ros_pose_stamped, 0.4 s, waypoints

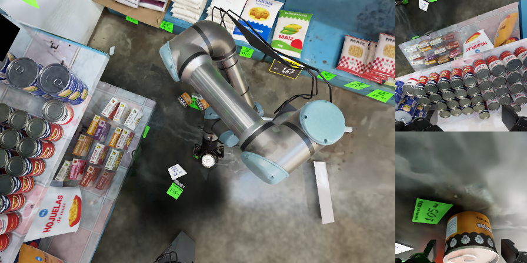R 163 -89 36, -37 52 -77, -82 -58 0, 88. L 373 367 918, 47 1 -88, -1 100 0, 88. Camera 153 -4 1340, 11 -13 -99, -77 -64 0
right_pose: {position: {x: 0.1634, y: -0.0888, z: 0.0357}, orientation: {x: -0.835, y: 0.433, z: 0.302, w: 0.156}}
right_gripper: {position: 0.0876}
left_pose: {position: {x: 0.3727, y: 0.3669, z: 0.9177}, orientation: {x: -0.003, y: 0.970, z: 0.002, w: 0.245}}
left_gripper: {position: 0.0876}

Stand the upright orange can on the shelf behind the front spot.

right_pose: {position: {x: 0.1605, y: -0.0857, z: 0.0251}, orientation: {x: -0.834, y: 0.434, z: 0.302, w: 0.156}}
